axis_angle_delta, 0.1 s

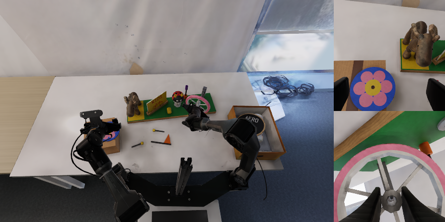R 386 -120 115, 80 -22 -56, 42 87 26, 23. L 193 334 285, 77 11 -63, 14 -99 0, 90. Camera -196 46 966, 55 1 -84, 0 -100 -1

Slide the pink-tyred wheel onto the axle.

right position: 0.4 -0.1 -0.1; rotation: -0.73 -0.07 0.68 0.5; gripper: 0.0
left rotation: -0.77 -0.54 -0.34 0.1; gripper: 9.1
